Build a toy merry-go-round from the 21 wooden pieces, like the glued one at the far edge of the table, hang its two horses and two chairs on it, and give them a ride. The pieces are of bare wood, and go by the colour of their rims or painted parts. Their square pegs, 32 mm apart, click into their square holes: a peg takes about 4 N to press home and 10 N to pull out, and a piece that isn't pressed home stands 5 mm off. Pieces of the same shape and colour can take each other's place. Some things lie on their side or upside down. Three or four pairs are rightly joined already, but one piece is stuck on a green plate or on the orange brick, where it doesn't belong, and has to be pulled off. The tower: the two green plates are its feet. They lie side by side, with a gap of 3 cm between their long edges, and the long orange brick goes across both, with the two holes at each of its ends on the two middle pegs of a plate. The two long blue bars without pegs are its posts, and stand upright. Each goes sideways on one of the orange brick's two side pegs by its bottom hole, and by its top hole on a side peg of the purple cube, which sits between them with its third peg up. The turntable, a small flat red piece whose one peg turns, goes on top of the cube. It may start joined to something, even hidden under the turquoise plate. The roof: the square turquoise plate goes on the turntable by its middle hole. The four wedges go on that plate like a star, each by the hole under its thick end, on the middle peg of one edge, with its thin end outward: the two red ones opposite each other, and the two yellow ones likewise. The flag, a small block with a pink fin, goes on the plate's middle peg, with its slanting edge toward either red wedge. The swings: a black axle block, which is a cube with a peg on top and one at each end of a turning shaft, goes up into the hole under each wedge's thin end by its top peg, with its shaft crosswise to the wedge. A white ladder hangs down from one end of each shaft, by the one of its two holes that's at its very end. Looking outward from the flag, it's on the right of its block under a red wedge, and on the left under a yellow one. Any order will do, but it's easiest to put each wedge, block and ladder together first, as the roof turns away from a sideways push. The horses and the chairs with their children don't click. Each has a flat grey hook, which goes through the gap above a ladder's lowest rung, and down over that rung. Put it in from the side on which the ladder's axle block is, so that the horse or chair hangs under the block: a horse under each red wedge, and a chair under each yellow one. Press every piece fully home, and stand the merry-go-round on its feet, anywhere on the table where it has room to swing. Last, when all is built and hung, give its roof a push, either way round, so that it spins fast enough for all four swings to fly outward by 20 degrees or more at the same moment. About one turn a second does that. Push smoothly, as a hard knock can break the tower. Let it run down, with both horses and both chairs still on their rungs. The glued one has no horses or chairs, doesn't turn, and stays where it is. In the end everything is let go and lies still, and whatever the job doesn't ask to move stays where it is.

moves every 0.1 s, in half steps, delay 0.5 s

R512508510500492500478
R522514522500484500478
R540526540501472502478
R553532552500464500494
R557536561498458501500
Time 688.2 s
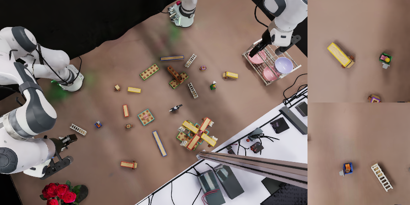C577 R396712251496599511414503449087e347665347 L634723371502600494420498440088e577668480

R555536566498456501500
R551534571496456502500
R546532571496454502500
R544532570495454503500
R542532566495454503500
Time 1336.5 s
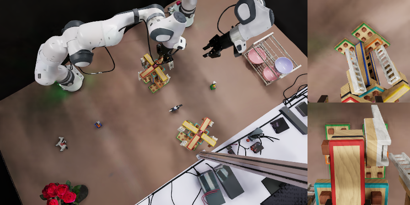C577 R507766380479597486560501420031e405697369 L569741382438579495488485402048e568664494

R490500498500504496490
R485500496
R483502497
R483506502
R487512504
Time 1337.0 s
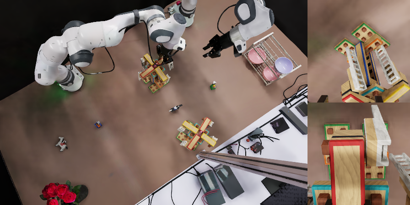C577 R507767379479597486560501420031e405697369 L569741382438579495488485402048e568664494

R492514506
R497512504
R501508502
hold
R504500498
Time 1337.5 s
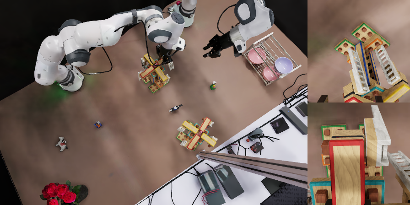C577 R507766378482597486558499419031e402694368 L569741382438579495488485402048e568664494

R504500498
R504500498
R504500498
R504500498
R504500500
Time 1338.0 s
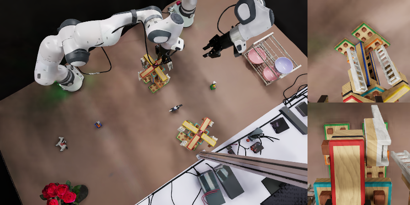C577 R506767379481597486558500419031e402693368 L569741382438579495488485402048e568664494

R504500500
hold
hold
hold
hold
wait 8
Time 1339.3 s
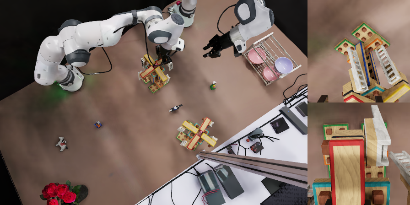C577 R506767379481597486558500419031e402694368 L569741382438579495488485402048e568664494

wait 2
R499500498
R501502497
R501504497
R501506497
R501506497
R501508497
R501508497
R501508497
R501506497
R501506497
R501506497
R501506497
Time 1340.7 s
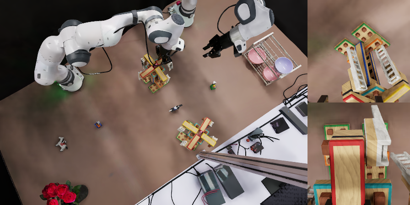C577 R506768379480597487558500419031e403694368 L569741382438579495488485402048e568664494

R501506497
R501506497
R501504497
R501504497
R501504497
R498504496
R498504496
R498504496
R497504499
R497500499
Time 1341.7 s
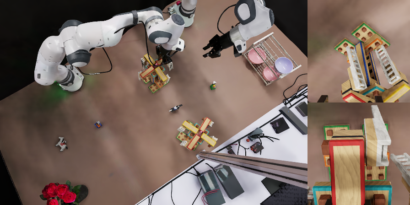C577 R506768379481597487558500419031e403695368 L569741382438579495488485402048e568664494

R499492498
R499490498
R499492498
R497492499
R497492499
R497494499
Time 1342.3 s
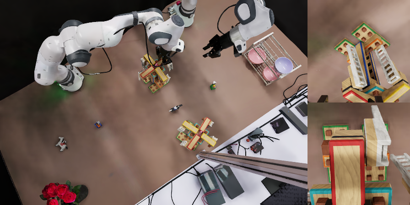C577 R506770379481597487558500419031e403695368 L569741382438579495488485402048e568664494

R497494499
R497496499
R497500499
R497502499
R497506499
R497508499
R497510499
R497508499
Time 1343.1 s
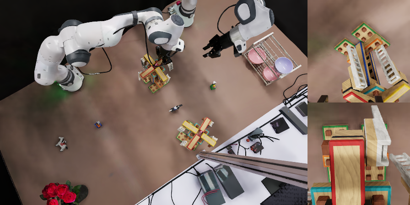C577 R506769379481597486558500419031e402694368 L569741382438579495488485402048e568664494

R497506499
R499506498
R499504498
R499504498
R499502498
R498502496
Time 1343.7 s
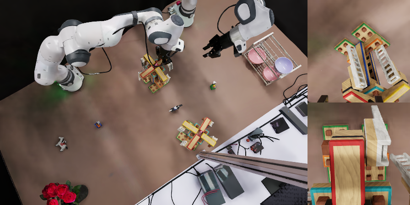C577 R506769379481597486559500419031e402694368 L569741382438579495488485402048e568664494

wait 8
R500504500
R500508500
R501512502
R501518502
R501524502
R501530502502502499490
R500526500
R498524501
R498524501
R498526501
R498526501
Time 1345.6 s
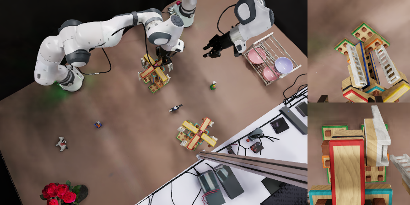C577 R506771379481597486559500419031e402694368 L569741382438579495488485402048e568664494

R500526500
R500526500
R500526500
R500526500
R500514500
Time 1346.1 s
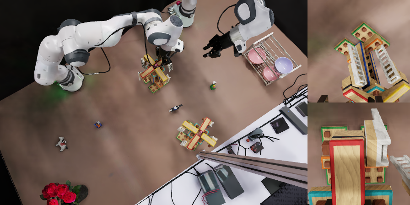C577 R506771379482597486559499419031e401693368 L569741382438579495488485402048e568664494

R500502500499502503490
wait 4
R500500500
R500500500500500500490
R500500500500500500517
R500500500500500500517
R500500500500500500517
R503500501500500500512
R509500504
R510498506
R510498506
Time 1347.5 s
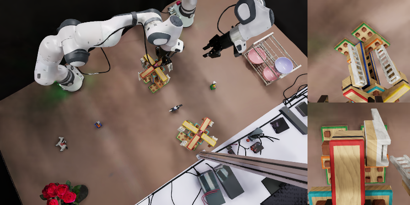C577 R506771379482597486559499419034e401693368 L569741382438579495488485402048e568664494

R510500506
R510500506
R510500506
R507500505
R504500504
R504502503
R506486504
R509468504
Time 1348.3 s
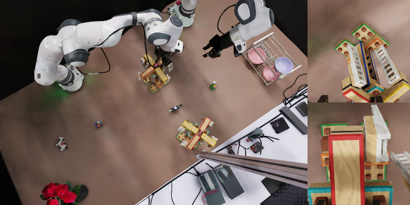C577 R505771378481597486559499419048e401693368 L569741382438579495488485402048e568664494

R510448506
R507434510
R508430503502500499500
R511432495503500496500
R513446471504502496500
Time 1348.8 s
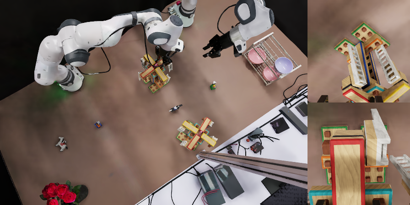C577 R507770379483597486559499419048e402693368 L569741382438579495488485402048e568664494

R512458452505502497500
R512474429507502496500
R511486414509500496500
R510496408509500496508
R510498408510500493508
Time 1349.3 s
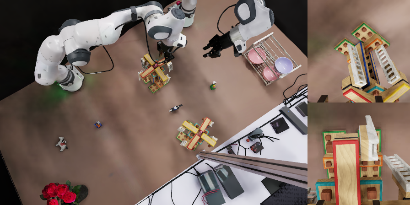C577 R510759380485598487558498418048e403695369 L569741382438579495488485402048e568664494

R508500413512500492508
R504500418513500491500
R501500421513500491500
R496498421514502493500
R495500422514502493500
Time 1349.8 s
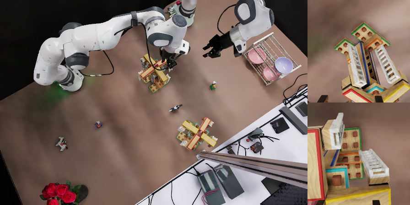C577 R514755366490599489555496417052e403695364 L569741382438579495488485402048e568664494

R496504424513502491500
R496518428515500490500
R496532433515500490500
R492548439513500491500
R490558445513502491500
